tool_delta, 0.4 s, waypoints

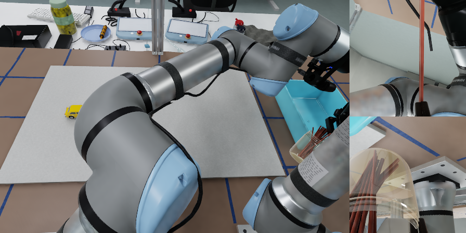R 543 542 326, -58 50 -65, 75 0 -66, 4. L 547 313 392, 92 36 -13, -1 35 94, 2. Camera 711, 6 79 62, 100 -7 0

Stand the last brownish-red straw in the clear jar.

R500500500499501499496 L560525525501500500498
